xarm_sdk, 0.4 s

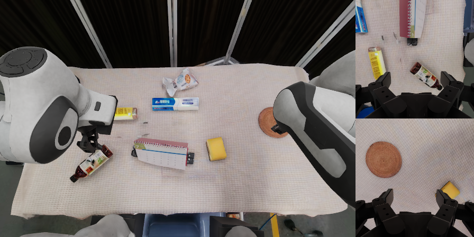R 423 -324 258, 5 2 -100, -82 57 -3, 72. L 322 247 305, -2 1 -100, -100 0 2, 85. Camera 164 0 860, 37 4 -93, 8 -100 -1
right.set_servo_cartesian([423.4, -324.0, 258.5, -178.5, 2.4, -124.9])
right.set_gripper_position(721)
left.set_servo_cartesian([321.7, 247.1, 305.5, 179.0, 0.6, -90.1])
left.set_gripper_position(850)

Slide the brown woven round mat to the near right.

right.set_servo_cartesian([529.1, -402.5, 183.2, -181.6, -0.4, -162.7])
right.set_gripper_position(497)
